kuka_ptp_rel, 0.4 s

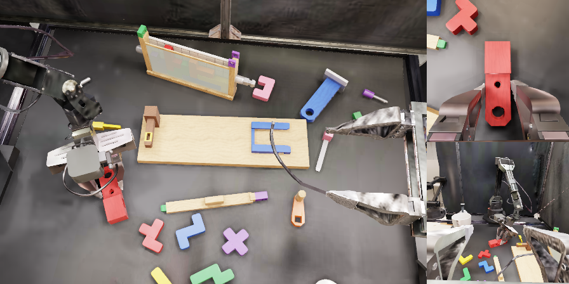R joints 0 -51 68 -3 -15 0, 8 -161 302, 1 100 -4, 100 0 4, 72. L joints 28 8 47 -42 43 124, 34 184 17, -45 -20 -87, -42 91 1, 33. Camera -168 -42 699, 42 5 -90, 11 -99 -1

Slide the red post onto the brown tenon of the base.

L: PTP_REL {A1 -0.24, A2 -8.13, A3 -1.92, A4 5.80, A5 7.64, A6 -8.85}
L: GRIP(0.0)
